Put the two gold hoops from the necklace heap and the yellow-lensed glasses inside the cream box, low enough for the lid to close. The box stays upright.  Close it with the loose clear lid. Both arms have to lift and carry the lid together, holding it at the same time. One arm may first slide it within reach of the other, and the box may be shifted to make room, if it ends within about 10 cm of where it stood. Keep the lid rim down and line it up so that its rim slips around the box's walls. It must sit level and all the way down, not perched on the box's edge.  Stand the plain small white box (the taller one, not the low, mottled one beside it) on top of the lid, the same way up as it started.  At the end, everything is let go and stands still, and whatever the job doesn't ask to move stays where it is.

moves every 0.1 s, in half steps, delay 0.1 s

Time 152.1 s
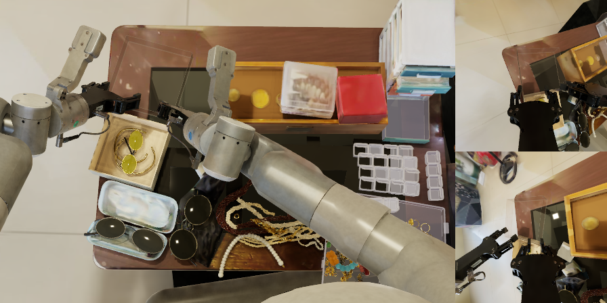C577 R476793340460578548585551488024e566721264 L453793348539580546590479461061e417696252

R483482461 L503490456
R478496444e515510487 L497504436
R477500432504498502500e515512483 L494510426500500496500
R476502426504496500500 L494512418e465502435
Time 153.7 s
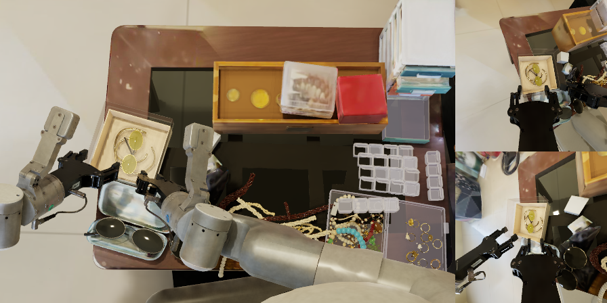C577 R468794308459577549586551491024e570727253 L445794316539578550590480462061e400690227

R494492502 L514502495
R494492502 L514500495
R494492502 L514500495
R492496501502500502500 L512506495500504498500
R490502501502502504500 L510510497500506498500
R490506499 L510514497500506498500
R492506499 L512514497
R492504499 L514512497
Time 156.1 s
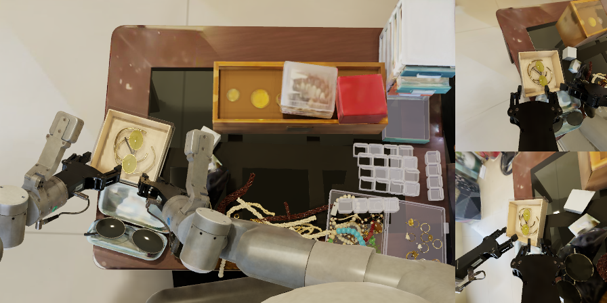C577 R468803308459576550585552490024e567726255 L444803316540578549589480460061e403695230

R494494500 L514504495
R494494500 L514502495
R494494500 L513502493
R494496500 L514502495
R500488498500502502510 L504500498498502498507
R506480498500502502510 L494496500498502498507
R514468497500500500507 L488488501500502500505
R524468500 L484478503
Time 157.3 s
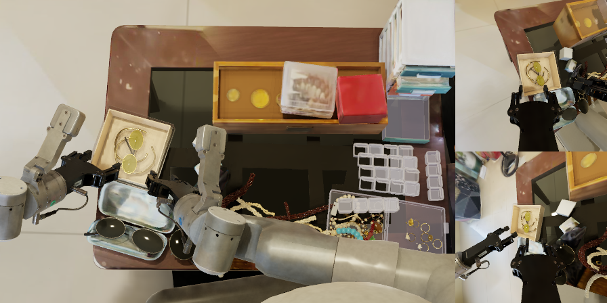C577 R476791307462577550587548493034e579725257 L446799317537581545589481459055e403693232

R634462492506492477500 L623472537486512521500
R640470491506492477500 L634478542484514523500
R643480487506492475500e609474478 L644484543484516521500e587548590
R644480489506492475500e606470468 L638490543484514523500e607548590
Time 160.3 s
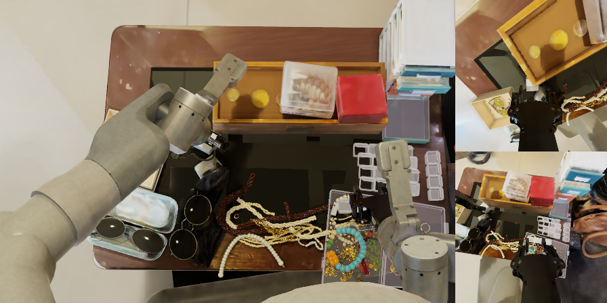C577 R562773299491582557599500515034e640690245 L493801330511598518585500448054e440701265

L498534496
L498538494
L500532496
L500526496
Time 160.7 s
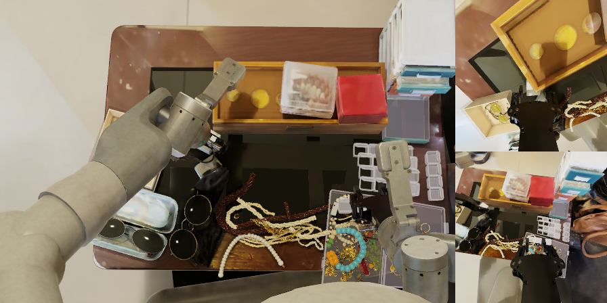C577 R562773299491582557599500515034e640690245 L492807330511598518586500448054e442703265

L500516498500500500468
L500506498500500500468
L500502498500500500478
L500502498500500500491
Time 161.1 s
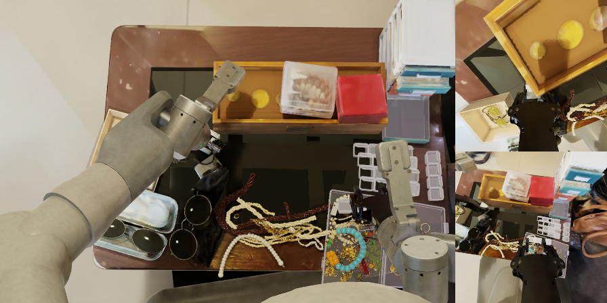C577 R562773299491582557599500515034e640690245 L492810330511598518586500448031e444704265

L500502498500500500491
L500502498500500500491
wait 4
L500484498
L500468498
L498436500
L498414504
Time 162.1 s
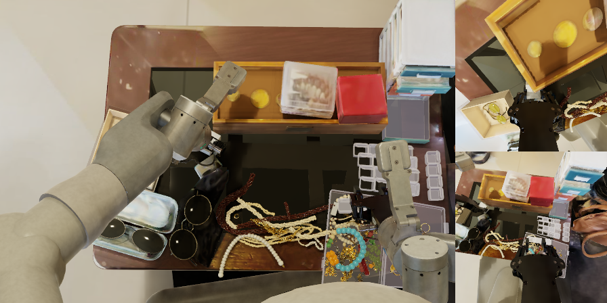C577 R562773299491582557599500515034e640690245 L492806328511598518586500448031e441703265

L490416507
L482430503
L454458498
L433480495e447462492
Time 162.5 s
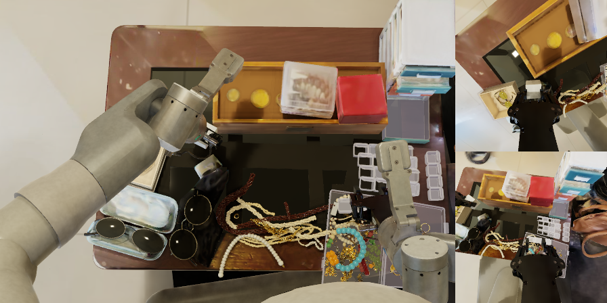C577 R562773299491582557599500515034e640690245 L490792328511598518585500448031e432698263

L397496490e434458483
L377498490
L379502487
L393504486
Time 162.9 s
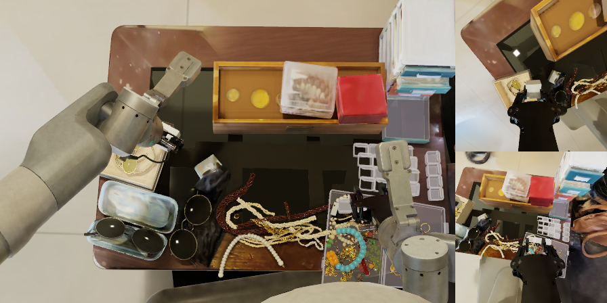C577 R562773299491582557599500515034e640690245 L471791326512598518585499448031e421692259

L421510492
L439516495
L470526498
L484532499
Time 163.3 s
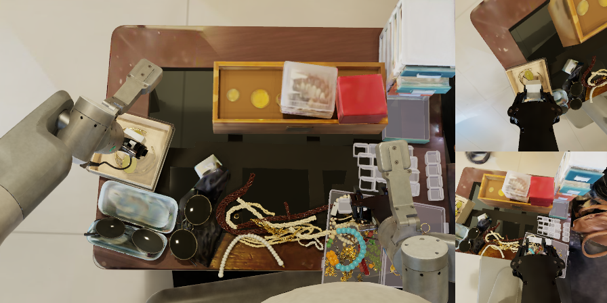C577 R562773299491582557599500515034e640690245 L457794324511598518585500448031e414689255

L498528498
L502522498
L500510500500500502525
L500504500500500502525
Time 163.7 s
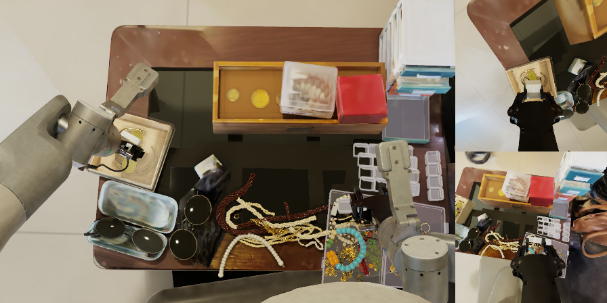C577 R562773299491582557599500515034e640690245 L456799324511598518586500448033e416691255

L500500500500500500519
hold
hold
hold
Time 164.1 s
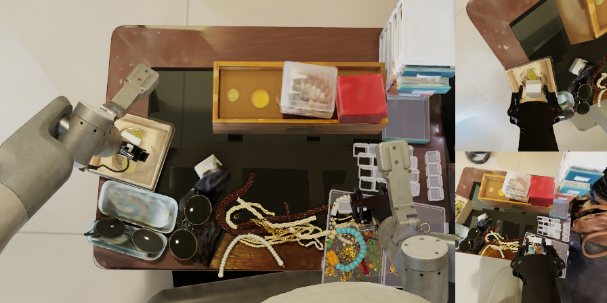C577 R562773299491582557599500515034e640690245 L456799324510598518586501448055e416691255

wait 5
L500484500
L500466500
L498440496
L499424492
L501426466
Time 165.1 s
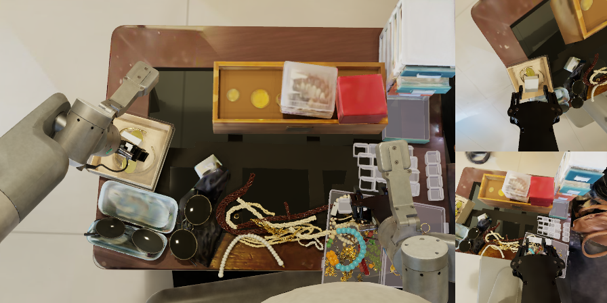C577 R562773299491582557599500515034e640690245 L457791322510598518586500448055e412688253

L502436444
L501452432
L501462436
L502474452
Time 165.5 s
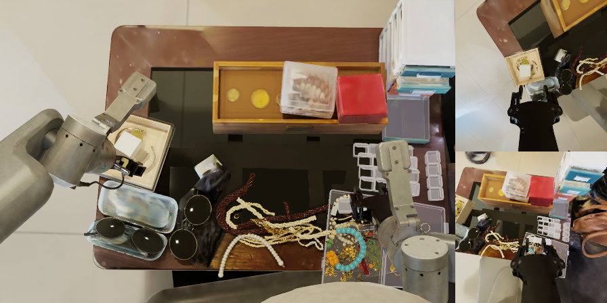C577 R562773299491582557599500515034e640690245 L457779312510598519586501448055e405683245

L500482470e485476487
L499492486e494480500
L496494500
L498498502
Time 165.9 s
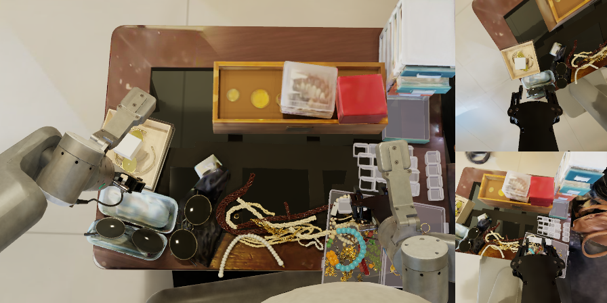C577 R562773299491582557599500515034e640690245 L458777306511598518586500448055e402680242

hold
hold
hold
hold
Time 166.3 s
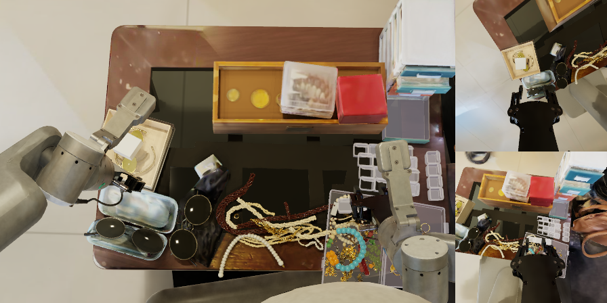C577 R562773299491582557599500515034e640690245 L458777306511598518586500448055e402680242

hold
hold
hold
hold
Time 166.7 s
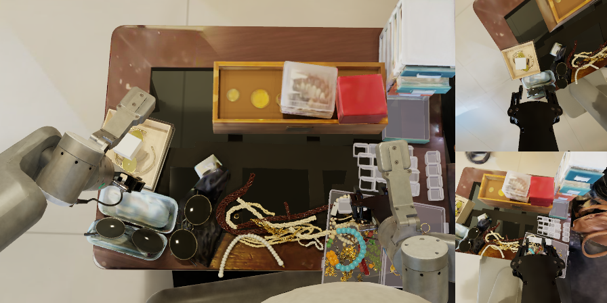C577 R562773299491582557599500515034e640690245 L458777306510598518586501448055e402680242

hold
hold
hold
hold
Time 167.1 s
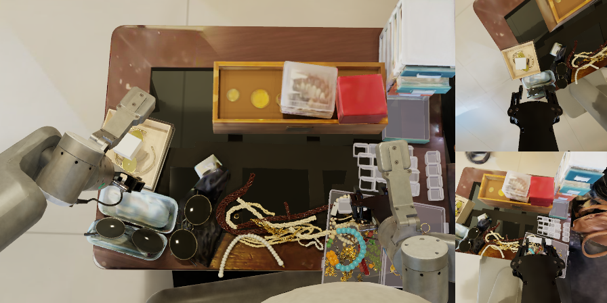C577 R562773299491582557599500515034e640690245 L457777306510598518586501448055e402680242

done
